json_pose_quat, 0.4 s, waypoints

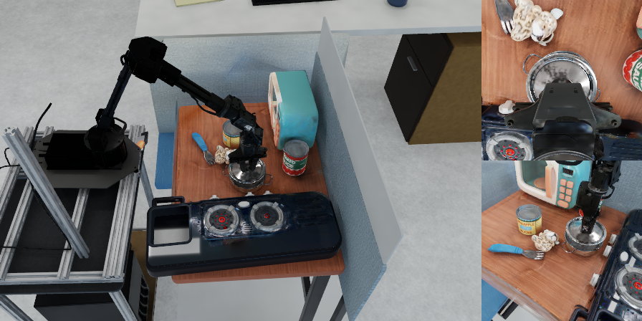R 361 -35 70, 0 0 -100, 98 21 0, 13. Camera 323 -728 949, 2 63 -78, 100 -2 1
{"arm": {"position": [0.361, -0.035, 0.070], "rotation": [0.001, -0.629, -0.778, -0.002], "gripper": 0.013}}

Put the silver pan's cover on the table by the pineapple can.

{"arm": {"position": [0.359, -0.020, 0.141], "rotation": [-0.008, -0.623, -0.782, -0.010], "gripper": 0.000}}
